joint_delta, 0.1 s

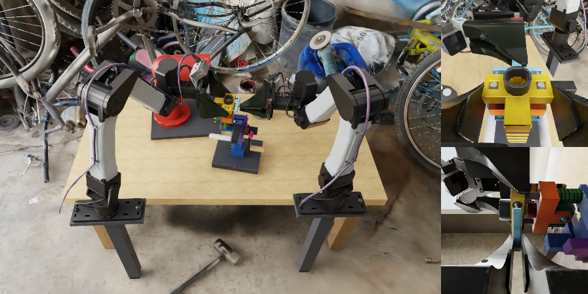R joints 16 92 28 61 -63 87, 249 -82 644, 18 98 -2, 0 -2 -100, 10. L joints -33 107 52 61 71 -6, 262 -33 644, -24 -97 4, -97 24 0, 78. Camera -578 26 1402, 66 -3 -75, -4 -100 0

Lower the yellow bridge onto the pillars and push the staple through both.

R512510507503513500490 L496499499501496500459
